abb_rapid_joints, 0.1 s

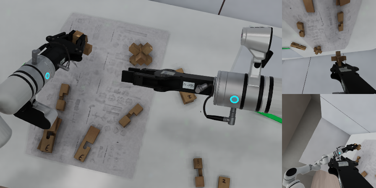R joints 45 103 -85 -62 112 82 -19, 359 51 362, -5 98 -17, 51 -12 -85, 30. L joints -13 -94 -62 -98 -6 36 316, 486 227 159, 82 -17 -55, 18 98 -2, 19. Camera 157 -17 949, 28 7 -96, 26 -97 0
T_ROB_R: MoveAbsJ [45.1,103.3,-85.5,-61.9,111.7,82.3,-19.3], vmax, fine, tool0;
T_ROB_R: g_MoveTo 29.7;
T_ROB_L: MoveAbsJ [-12.8,-93.9,-61.8,-97.7,-6.4,35.9,316.3], vmax, fine, tool0;
T_ROB_L: g_MoveTo 19.0;

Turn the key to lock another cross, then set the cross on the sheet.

T_ROB_R: g_MoveTo 30.6;
T_ROB_L: MoveAbsJ [-20.0,-97.0,-60.4,-92.3,-2.3,44.5,318.2], vmax, fine, tool0;
T_ROB_L: g_MoveTo 0.0;
